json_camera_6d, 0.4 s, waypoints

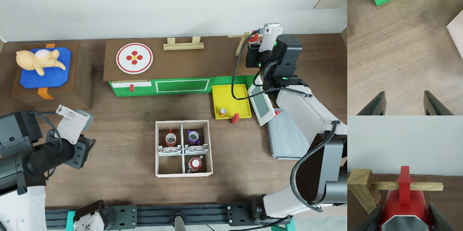R 277 -238 707, -4 -70 71, 100 -5 2, 38. L -240 68 572, 18 -13 97, 93 35 -13, 34. Camera 791, 0 -35 -94
{"right": {"position": [0.277, -0.238, 0.707], "rotation": [-0.019, -0.715, -0.699, 0.999, -0.045, 0.019], "gripper": 0.038}, "left": {"position": [-0.240, 0.068, 0.572], "rotation": [0.324, -0.928, -0.184, 0.928, 0.349, -0.130], "gripper": 0.034}}

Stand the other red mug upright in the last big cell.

{"right": {"position": [0.299, -0.236, 0.699], "rotation": [-0.016, -0.721, -0.693, 0.999, -0.045, 0.023], "gripper": 0.033}, "left": {"position": [-0.240, 0.069, 0.573], "rotation": [0.321, -0.930, -0.177, 0.931, 0.345, -0.124], "gripper": 0.034}}
